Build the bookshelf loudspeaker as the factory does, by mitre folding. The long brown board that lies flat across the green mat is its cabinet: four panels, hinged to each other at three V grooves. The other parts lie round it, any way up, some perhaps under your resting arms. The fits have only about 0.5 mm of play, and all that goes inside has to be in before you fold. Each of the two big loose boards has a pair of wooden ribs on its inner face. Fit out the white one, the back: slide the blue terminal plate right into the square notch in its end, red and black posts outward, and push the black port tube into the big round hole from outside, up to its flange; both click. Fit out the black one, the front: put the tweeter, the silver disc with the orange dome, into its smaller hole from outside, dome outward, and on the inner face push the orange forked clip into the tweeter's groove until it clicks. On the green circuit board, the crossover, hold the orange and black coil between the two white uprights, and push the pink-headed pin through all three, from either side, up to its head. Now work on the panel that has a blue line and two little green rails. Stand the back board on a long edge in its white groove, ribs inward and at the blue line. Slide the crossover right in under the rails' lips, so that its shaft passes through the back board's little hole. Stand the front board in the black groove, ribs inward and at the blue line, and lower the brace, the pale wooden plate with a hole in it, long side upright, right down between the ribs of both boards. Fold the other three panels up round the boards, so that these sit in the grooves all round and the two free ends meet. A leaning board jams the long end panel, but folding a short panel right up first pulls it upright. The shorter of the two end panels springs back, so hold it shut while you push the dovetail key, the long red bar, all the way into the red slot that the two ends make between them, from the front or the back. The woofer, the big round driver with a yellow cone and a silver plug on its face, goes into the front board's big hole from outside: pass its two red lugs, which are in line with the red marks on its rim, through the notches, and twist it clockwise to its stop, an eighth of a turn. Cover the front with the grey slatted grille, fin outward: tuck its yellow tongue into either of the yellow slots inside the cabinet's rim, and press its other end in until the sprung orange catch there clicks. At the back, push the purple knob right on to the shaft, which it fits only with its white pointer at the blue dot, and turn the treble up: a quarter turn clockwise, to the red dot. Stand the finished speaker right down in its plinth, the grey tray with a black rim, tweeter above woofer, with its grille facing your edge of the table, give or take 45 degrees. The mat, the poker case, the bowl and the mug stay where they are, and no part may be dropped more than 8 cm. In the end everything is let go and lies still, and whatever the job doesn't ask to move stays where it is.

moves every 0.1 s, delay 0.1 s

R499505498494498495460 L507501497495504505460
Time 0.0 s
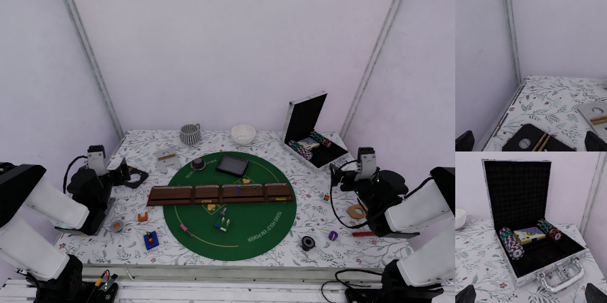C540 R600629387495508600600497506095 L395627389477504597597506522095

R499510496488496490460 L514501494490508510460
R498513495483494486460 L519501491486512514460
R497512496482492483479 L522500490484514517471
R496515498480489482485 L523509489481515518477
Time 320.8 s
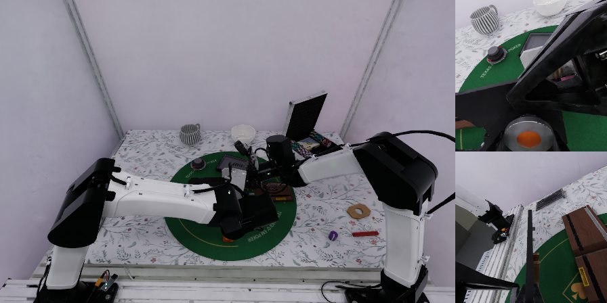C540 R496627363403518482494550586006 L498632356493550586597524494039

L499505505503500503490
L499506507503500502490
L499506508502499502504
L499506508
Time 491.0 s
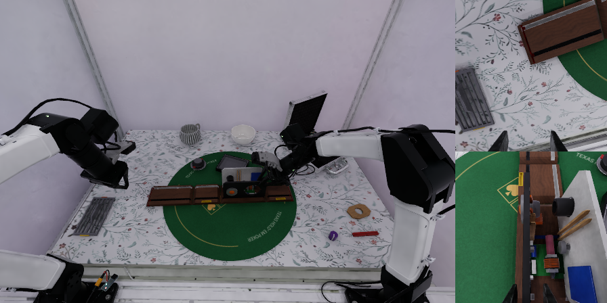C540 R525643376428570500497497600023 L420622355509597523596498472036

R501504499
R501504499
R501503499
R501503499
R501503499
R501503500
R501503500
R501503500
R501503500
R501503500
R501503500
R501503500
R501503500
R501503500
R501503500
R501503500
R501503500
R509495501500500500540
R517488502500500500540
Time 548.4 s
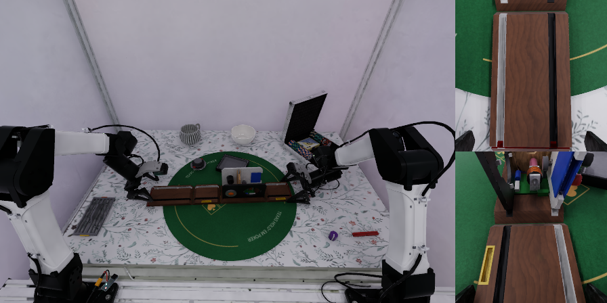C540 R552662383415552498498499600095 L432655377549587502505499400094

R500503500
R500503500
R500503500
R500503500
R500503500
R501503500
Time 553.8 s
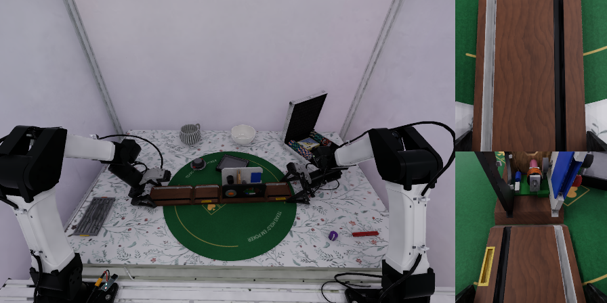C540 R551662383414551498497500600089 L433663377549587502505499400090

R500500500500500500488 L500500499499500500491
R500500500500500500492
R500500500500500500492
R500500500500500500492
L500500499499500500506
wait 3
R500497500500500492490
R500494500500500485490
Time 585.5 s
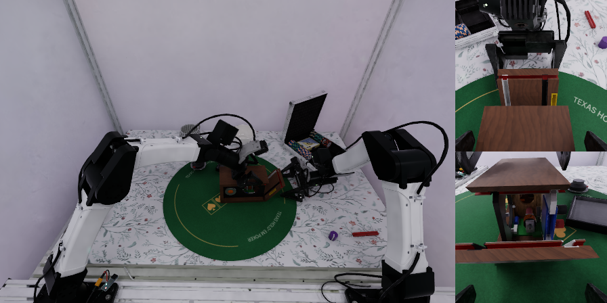C540 R546655384403523499499501600095 L526634381582557504504501400094

R527485477501500485500 L483505500496499503500
R527485474504500480500 L487512500496498504500
R532486470505500475500 L489514499496498504500
R536490466504501472500 L490513500497498503500
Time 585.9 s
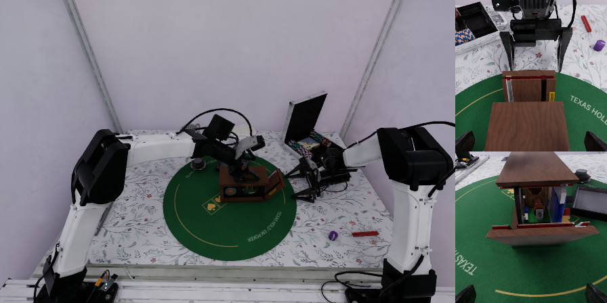C540 R554651380406533500500499600095 L524631380582557504504501400094

R538498464501501470500 L491512501497498503500
R538504462499501469500 L492509502498498502500
R538507462499501468500 L495502504
R540507462499501468500 L497500503
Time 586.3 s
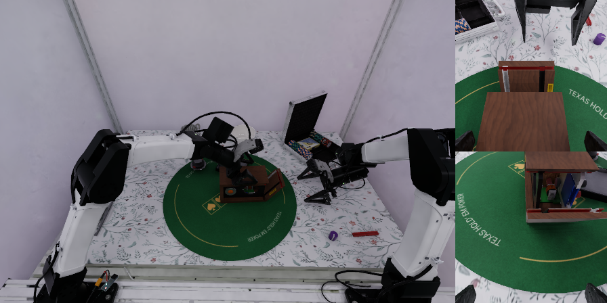C540 R565648371418557504501494600095 L522635380580560503505498400094

R541508462498501468500 L499498501
R542509462498501468500 L501497500
R543511462497501468500 L501496500
R543512461497500468500 L501497501
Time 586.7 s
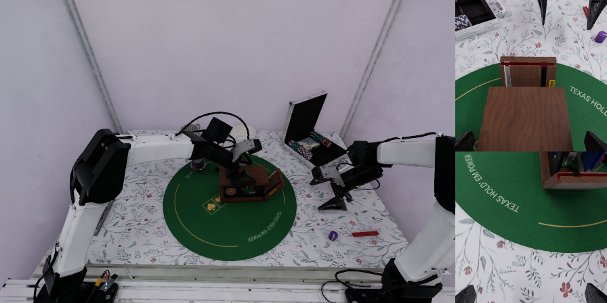C540 R574648363435576507500491600095 L521635380580560503505498400094

R544512461497500468500 L501498501
R545513461496500468500
R545514460496500468500
R544514462496499468500
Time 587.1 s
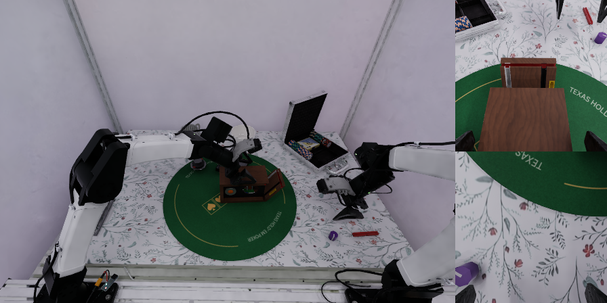C540 R583649355454588507498491600095 L521634380580559503505498400094

R535511469496499475500
R532510473496499477500
R530509476496500479500
R529510475496500480500
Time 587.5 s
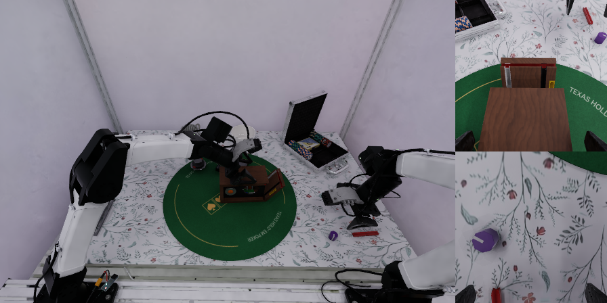C540 R591652348474596506496493600095 L521634380580559503505498400094

R527508476496500482500
R524507479497500483500
R521507481497500485500
R519506483497500486500
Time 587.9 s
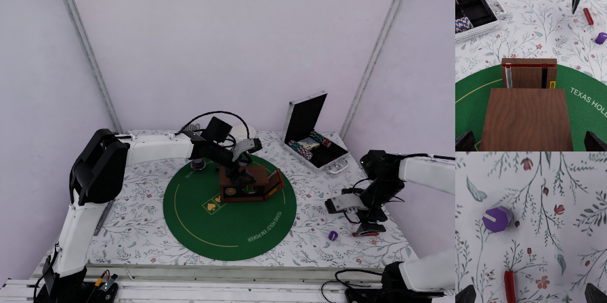C540 R596653345484599505496495600095 L521634381580559504506498400094

R517506485497499487500
R517505486498499488500
R516505485498499488500
R513504487498499490500
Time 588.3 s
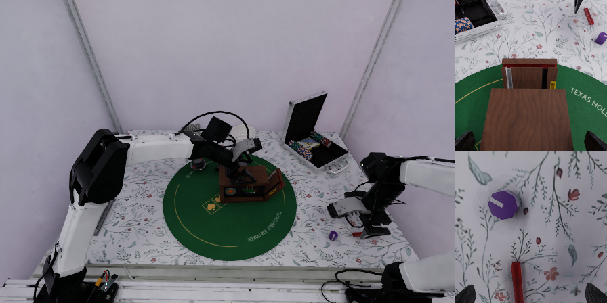C540 R599654343491600503495496600095 L521634381580559504506499400094

R511503490499499491500
R509503491499499493500
R508503491499499494500
R507502492499499494500
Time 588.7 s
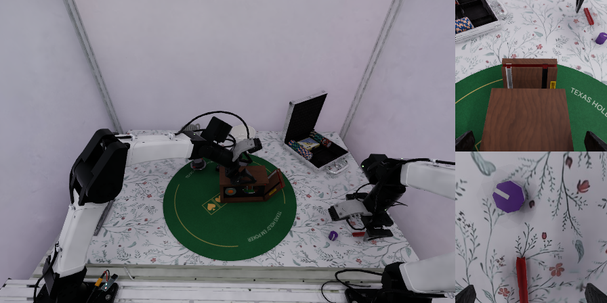C540 R600654341494600503495497600095 L521634381580559504506499400094

R507502493499499494500
R506501494499499495500
R504501496499500496500
R502501497
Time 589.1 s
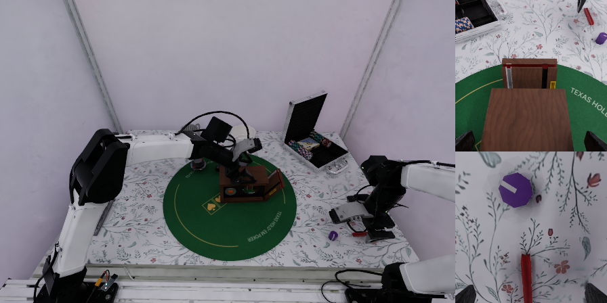C540 R602655340499600503494497600095 L521634381580559504506499400094

hold
hold
hold
hold
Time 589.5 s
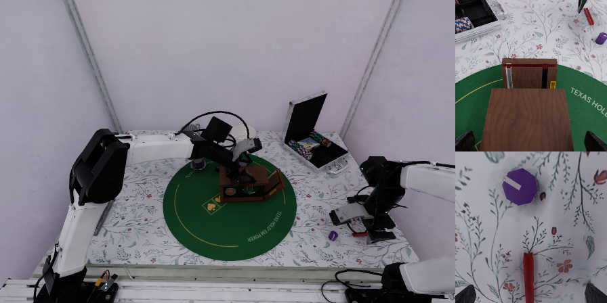C540 R602655340500600502494498600095 L521634381580559504506498400094

hold
R499506499500501501460
R499512499500501501460
R500514499500500501460
R500514503501500501471
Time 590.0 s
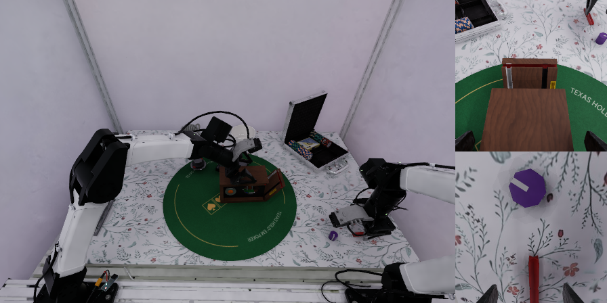C540 R602657337500600500494500600050 L521634381580559504506498400094

R500513507502500501477
R500513507502500501491
R500512507
R499511507
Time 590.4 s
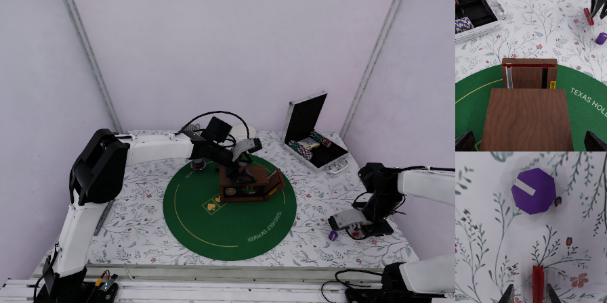C540 R602660337500600500494500600028 L521634381580559504506498400094

R499511507
R499511506
R499509506
R499506506
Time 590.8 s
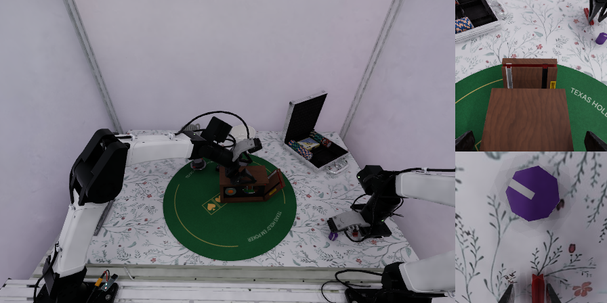C540 R602663338500600501494499600028 L521634381580559504506498400094

R499504506
R499503505
R499503504
R499503504
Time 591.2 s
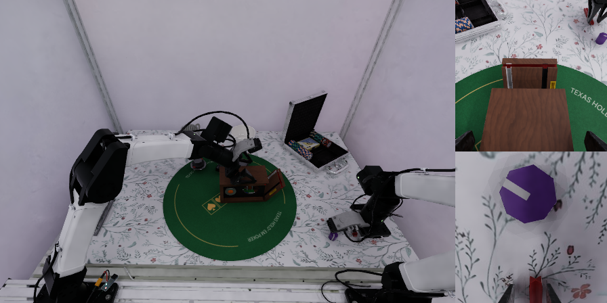C540 R602663338500600502494498600028 L521634381580559504506498400094

R499503504
R499502503
R499501502
hold
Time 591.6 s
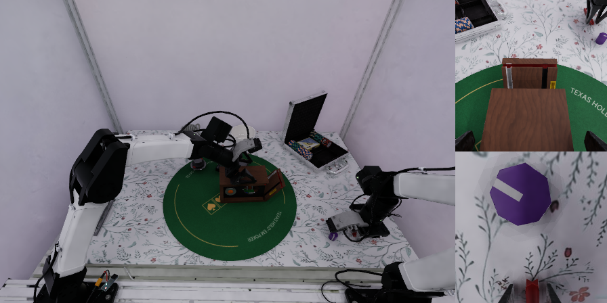C540 R602664339500600502494498600028 L521634381580559504506498400094

hold
R499500500500500501473
R499500500500500501473
R499500501500500501486
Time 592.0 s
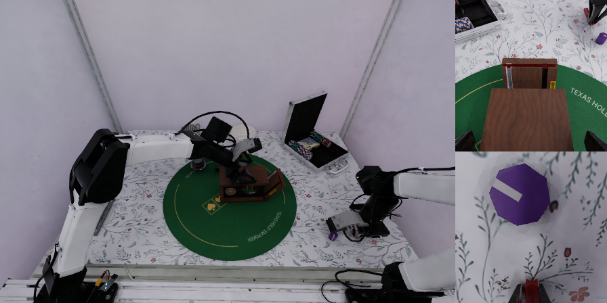C540 R602664339500600502494498600012 L521634381580559504506498400094

R499500500500500501491
R499500500500500501491
R499500500500500501491
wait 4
R500490499 L503496494497493502460
R501480498499500500491 L506492488495486504460
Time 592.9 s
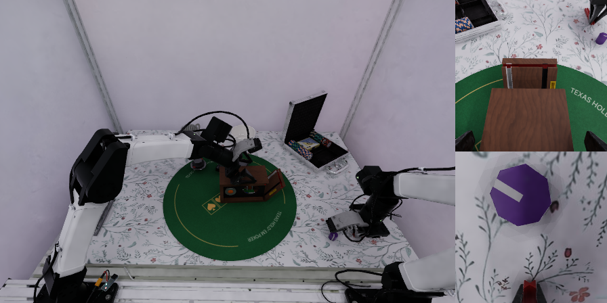C540 R602664339500600502494498600010 L521634381580559504506498400087

R498469501500502501491 L508489483494479505460
R496459504501504501491 L509486479493476506469
R489459510502511503491 L505490480492473505475
R484465510501518505491 L500496487492470505489
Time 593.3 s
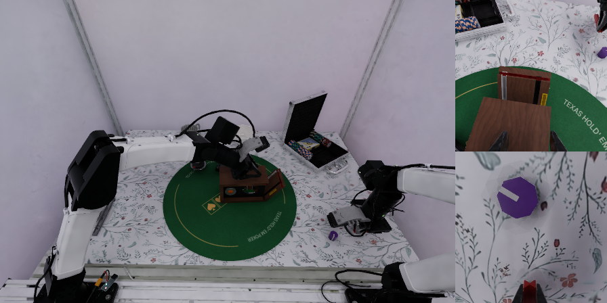C540 R600656341497600504497496600010 L527627374578561515523495403026

R478474511500523507491 L497503489491468505500
R475479513500525508491 L495506491491467504500
R474481515500527509491 L495505490492467502500
R474482517499528510491 L495505488493468500500
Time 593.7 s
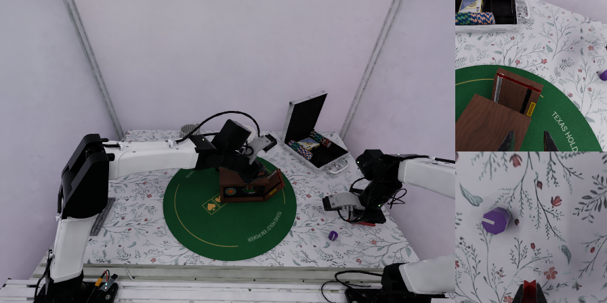C540 R594651345489599506517496598010 L529625369571563530547489413025

R473482518499528510491 L495504487494468498500
R473481519498528510491 L495503489495468496500
R472481520497528511491 L495502492497468494500
R472481521497528511491 L495500493498468492500
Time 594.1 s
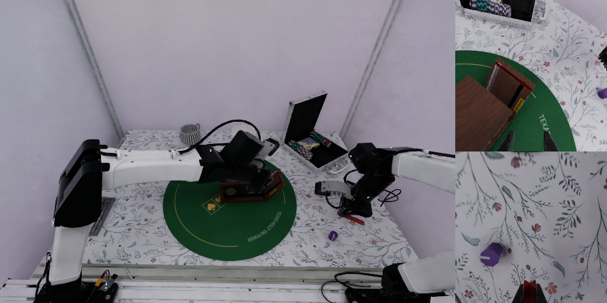C540 R586647349480598508541501591010 L532624363564564544567483428025

R472481521496527512491 L496499494499468490500
R471481521496527512491 L497497494500469488500
R471480522495526512491 L497498494501469487500
R470480523495526512491 L497500495502470486500
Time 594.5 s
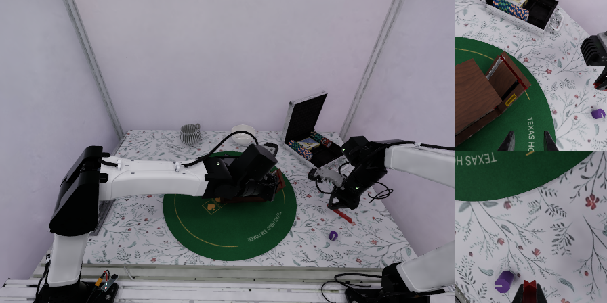C540 R579645353472596507559511580010 L533623358558559556579475444025

R469480524494526512491 L497503495502471485500
R469480524494525513491 L498507496502471485500
R469479525493525513491 L498512496502472485500
R469479526493525513491 L499517495502472485500
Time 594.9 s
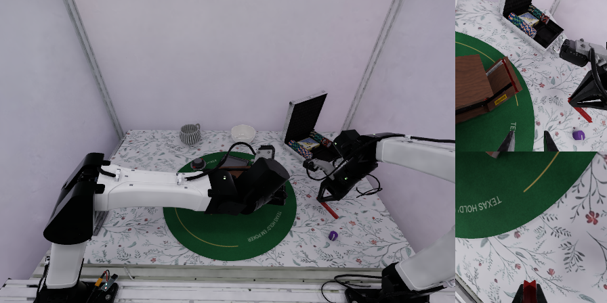C540 R572642357463593506574525563010 L535618353553550569585462463025

R468478527492524513491 L501519495503473485500
R468478526492523513491 L501516495504474483500
R468478526491523513491 L501512495505475481500
R468478525490522513491 L500510495505476480500
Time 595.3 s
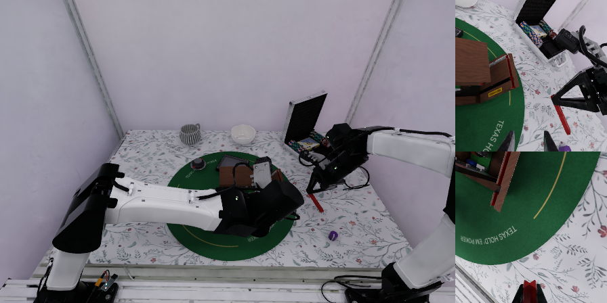C540 R563639364453588505582542539010 L537621348544541580582446482025

R467477525489522513491 L501510495506476480500
R467477526488521513491 L501512495506477480500
R467477525487520512491 L502516505506479482500
R468477524487519512491 L502519515505482485500
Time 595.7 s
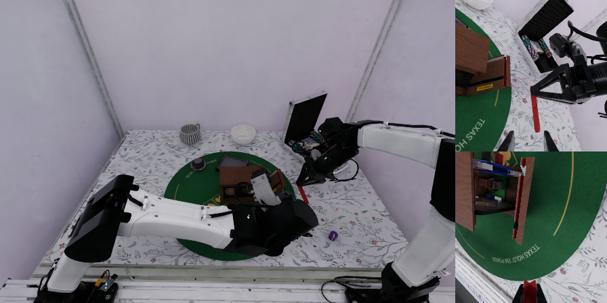C540 R556636368445584504583553518010 L539620345539530587572432492025

R475480518491514509491 L500518517504486491500
R477481515492512508491 L498517521504489496500
R480482514493511507491 L496515523503491500500
R480482515494510507491 L496515525503493502500
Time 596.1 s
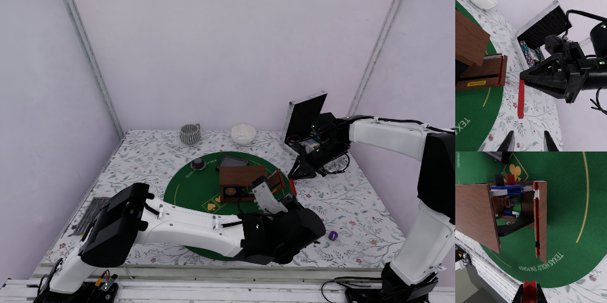C540 R549633373438579501579562497010 L542621346535524591563422496025

R482484513495508506491 L495518523503494504500
R486486510498505504491 L495521520502495505500
R490487509501502502491 L497522518502496507500
R492488507503501502491 L498524517502496508500
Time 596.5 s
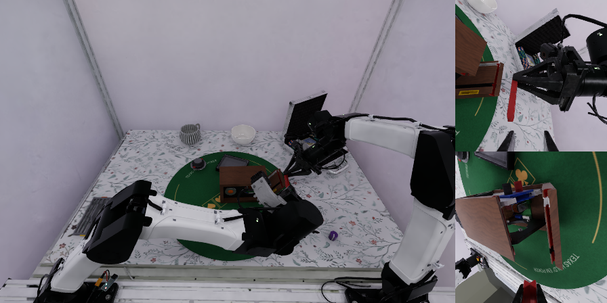C540 R546632374436577500576564487010 L542620350533522592560420498025

R493488507504500501491 L499524518502497508500
R494489506504500501491 L499524518502497508500
R494489506504499501491 L498523515501497509500
R495490506504499501491 L498522512501498508500
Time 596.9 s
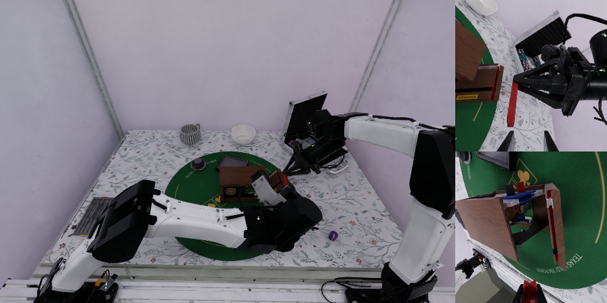C540 R546631375435576500575564486010 L542621353532521592560420498025

R496493505503500500491 L497522509501498509500
R499498502 L496524508501499509500
L496524508501498509500
L496524508501498509500
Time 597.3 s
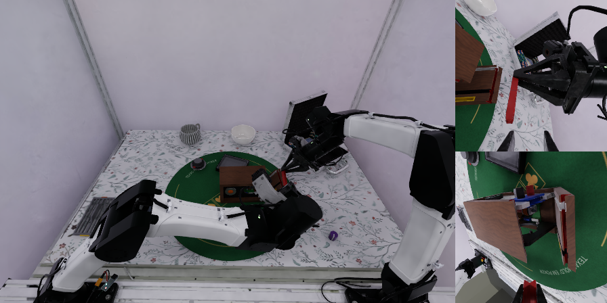C540 R544629376435576502575565488010 L543620354532521593559420497025

L496523507500498509500
L496518506500499507500
L496508503500499504500
L497501500
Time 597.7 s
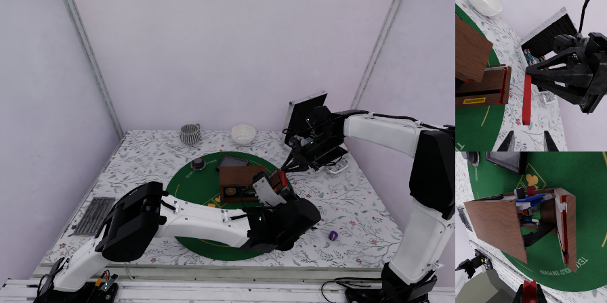C540 R544629376434575502575565489010 L542626356529522593564424498025

L498500499
L498500499
L498500499
L498499499
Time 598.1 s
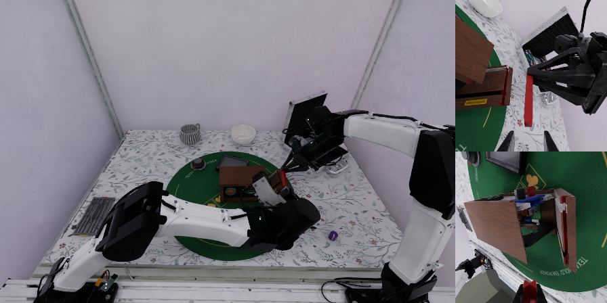C540 R544629376435576502575565489010 L542627356529523593565424498025

L498499499
L499499499
L499498499
L500497499
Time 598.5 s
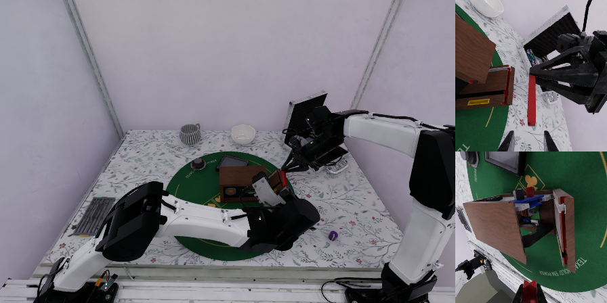C540 R544629376435576502575565489010 L542627356529523593566425498025

L500496499
L500497499
L500497499
L500497499
L500497499
L500497499
L500497499
L500497499
L502498504
L503499508
L503499509
L504500512
L505500514
L507500516501501498500
L509501516
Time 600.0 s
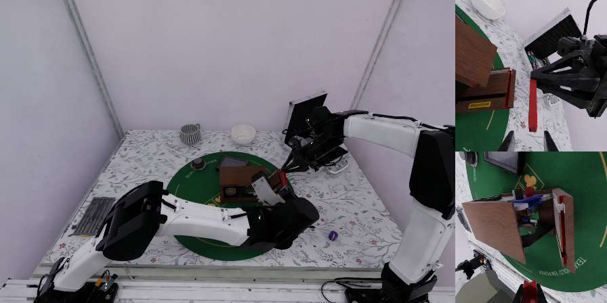C540 R544629376435576502575565488010 L541627358528523593566425499025

L510503516
L511505513
L511507510
L510509507
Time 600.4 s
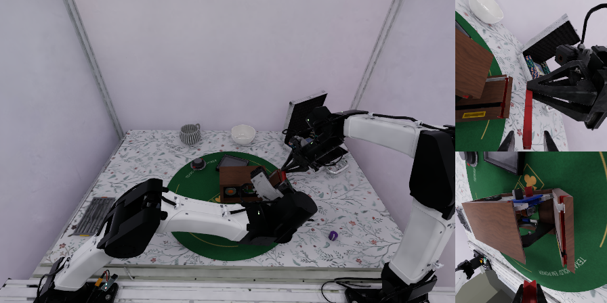C540 R544629376435576502575565488010 L541625361527521594565424499025

L510509506499503500500
L510509506
L508508505
L505506504
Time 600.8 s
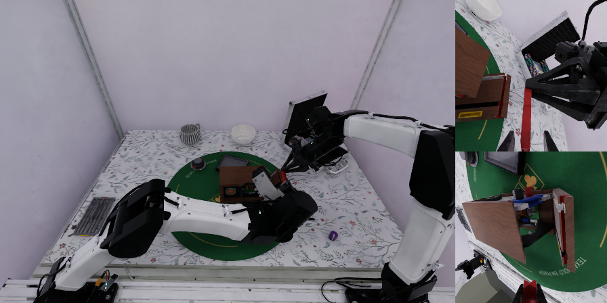C540 R544629376435576502575565488010 L543627361529522593565424498025

L502501502
L502497500
L501496499
L500497499
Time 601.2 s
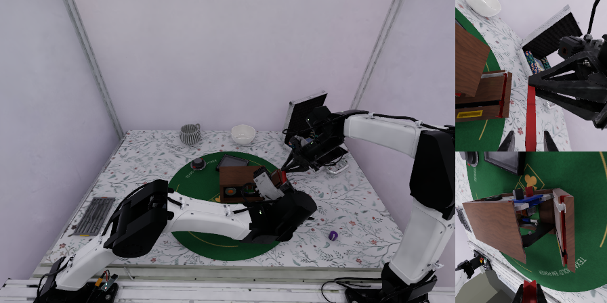C540 R544629376435576502575565489010 L544628362530523593565424498025

hold
L499499499500500500475
L499499499500500500475
L499499499500500500488
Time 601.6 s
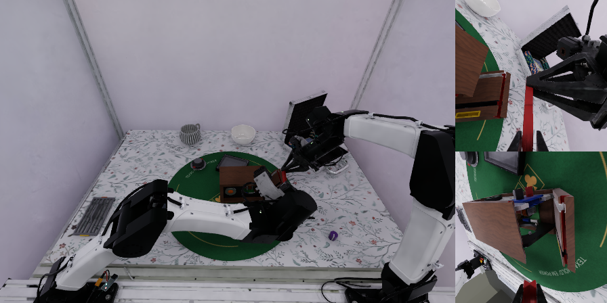C540 R544629376435576502575565488010 L544628362530522593565424498007

L499499499500500500494
L499499499500500500494
L499499499500500500494
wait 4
R499500500500500500518
R499500500500500500518
R500500500500500500517
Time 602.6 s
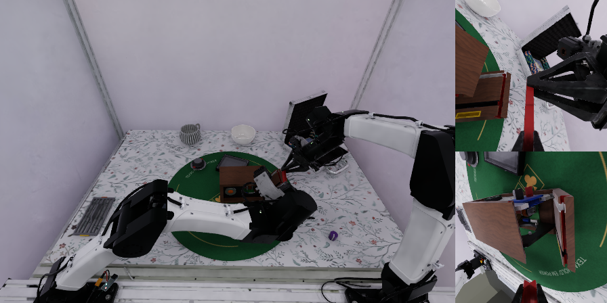C540 R544629376435576502575565488018 L544628362530522593565424498007

hold
hold
L500498500
L500497500
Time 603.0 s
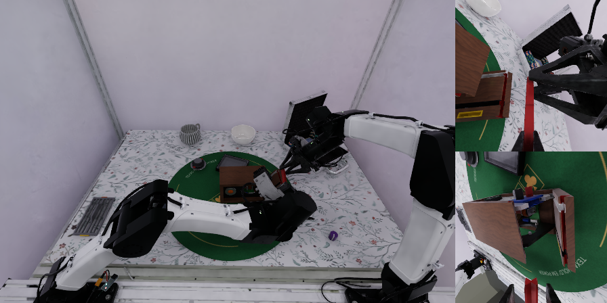C540 R544629376435576502575565488027 L544629362530523593565424498007

L500497500
L500498500
L500498500
L500498500
L500498500
L500498500
L500498500
L500498500
L500498500
L500498500
hold
L500498500
L500498500
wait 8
R508493501501500500540 L497494492500498501494
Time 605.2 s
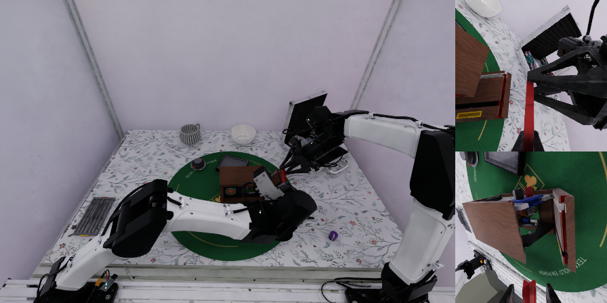C540 R544629376435576502575565488027 L544628362530523593565424498007

R516485502501500500540 L494488485499497501494
R523479500501499500540 L487491472500494503494
R528471499503498501529 L481495463500492504494
R528472493507493503523 L479509459502491505494
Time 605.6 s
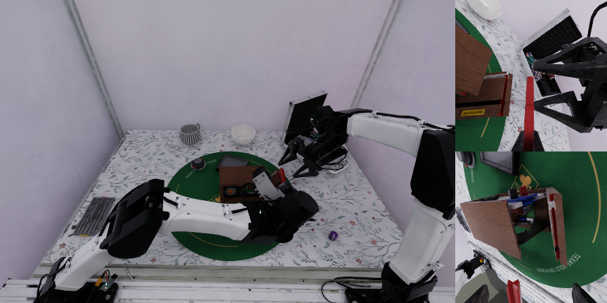C540 R550627377436577503576564486086 L542625357527523593565424499007

R528476486510489505509 L476525461503490506494
R522483483510487506500 L475533473503490507494
R519494480511484508500 L476539480504490507494
R516504477512481509500 L478540486505491506494
